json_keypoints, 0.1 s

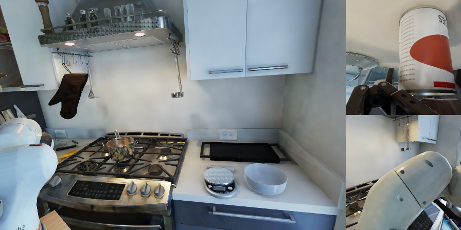R 188 933 86, 9 77 -63, -99 11 0, 87. Camera -2 -563 566, 75 61 -25, 61 -79 -7
{"arm": {"points": [177.2, 841.2, 161.9, 241.2, 927.4, 86.0, 134.6, 939.6, 85.8]}}

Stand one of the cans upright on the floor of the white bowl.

{"arm": {"points": [177.1, 841.1, 161.6, 239.4, 927.4, 85.6, 136.1, 939.3, 85.6]}}
